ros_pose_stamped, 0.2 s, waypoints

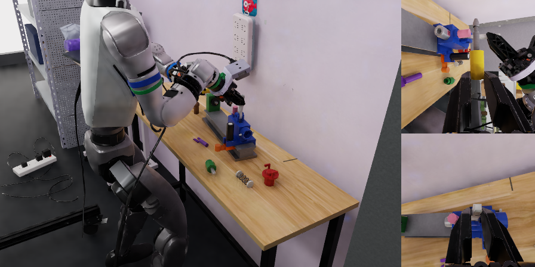R 328 -12 167, 75 13 -65, 3 -98 -17, 11. L 249 101 166, 51 -80 -31, 1 -35 94, 14. Camera -87 -875 585, 28 83 -48, 95 -32 0
right_pose: {position: {x: 0.3276, y: -0.0120, z: 0.1671}, orientation: {x: -0.907, y: 0.024, z: -0.411, w: 0.085}}
right_gripper: {position: 0.0114}
left_pose: {position: {x: 0.2488, y: 0.1015, z: 0.1661}, orientation: {x: 0.793, y: 0.153, z: 0.216, w: 0.549}}
left_gripper: {position: 0.0144}

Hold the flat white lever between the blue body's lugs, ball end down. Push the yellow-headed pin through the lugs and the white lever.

right_pose: {position: {x: 0.3274, y: -0.0154, z: 0.1668}, orientation: {x: -0.903, y: 0.040, z: -0.410, w: 0.120}}
right_gripper: {position: 0.0000}
left_pose: {position: {x: 0.2488, y: 0.1015, z: 0.1659}, orientation: {x: 0.794, y: 0.153, z: 0.215, w: 0.548}}
left_gripper: {position: 0.0000}
